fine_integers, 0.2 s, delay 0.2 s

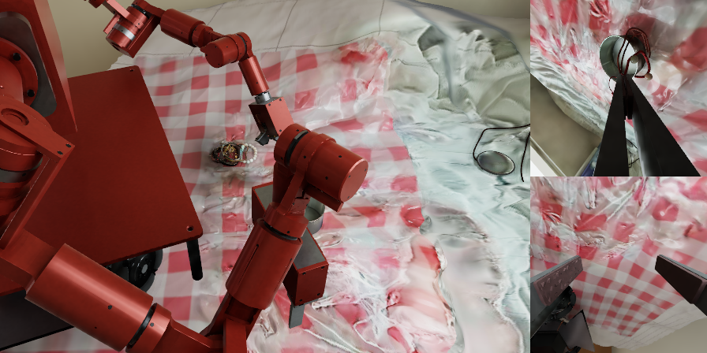R 313 -407 223, -2 0 -100, 0 -100 0, 94. L 498 -45 121, 20 -56 -80, 6 83 -56, 0. Camera 126 -801 892, 27 67 -69, 93 -37 0
31339,-40699,22323,31372,-51,-309,9400,49848,-4510,12084,-16,27972,-8656,39

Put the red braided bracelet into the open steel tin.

31316,-40707,22335,31363,-40,-304,9400,50406,-7809,13226,3873,26476,-8468,0
